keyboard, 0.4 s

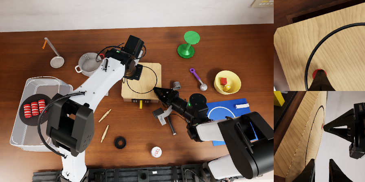R 83 686 268, -75 20 63, -24 -97 3, 18. L -24 694 357, 10 95 30, 95 -1 -30, 0. Camera 796, 0 93 36, 100 0 0

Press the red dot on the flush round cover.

R> x1
